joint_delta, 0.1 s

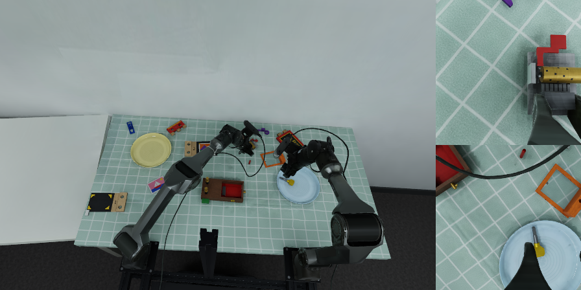R joints 5 85 -62 12 55 -60, 321 -231 168, 26 19 -95, 81 -58 11, 44. L joints -36 152 -136 -9 51 17, 483 -95 20, 29 -37 -88, -78 -62 0, 26. Camera -141 30 1025, 53 1 -85, 6 -100 3

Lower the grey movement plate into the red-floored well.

R500500500500500500499 L526433566449529648488
